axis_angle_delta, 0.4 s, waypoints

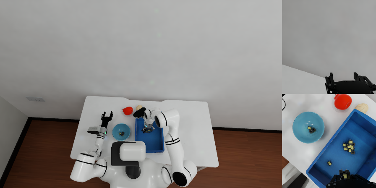R 329 -53 205, 2 5 -100, 69 -72 -2, 13. L 473 277 153, 100 -7 -6, -4 -93 36, 62. Camera -112 -36 1417, 53 4 -84, 8 -100 1

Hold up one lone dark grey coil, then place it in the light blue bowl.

right position: 1.9 4.5 6.5; rotation: 0.14 -0.11 -0.98 10.4; gripper: 0.0
